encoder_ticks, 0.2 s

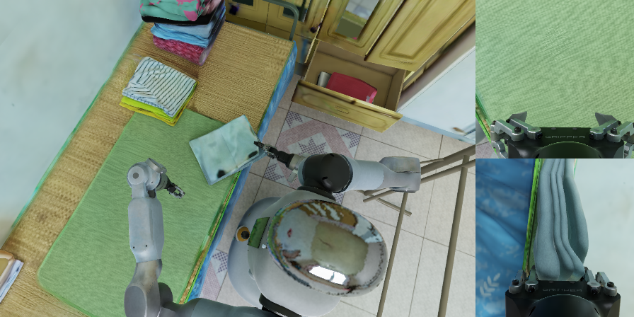R joints -119 66 35 100 -66 -9 43, 240 -393 56, 98 -12 -12, 14 14 98, 49. L joints -7 -78 43 -76 -164 -40 -88, 473 -75 118, -6 -16 -99, 94 -35 0, 103. Camera 144 50 1233, 11 -28 -95, -93 -37 0
690,2799,2450,3184,1292,1943,2537,49,1963,1164,2541,1181,185,1592,1052,103

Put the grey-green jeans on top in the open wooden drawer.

597,2768,2507,3335,1259,1858,2394,9,1963,1164,2541,1181,185,1592,1052,103
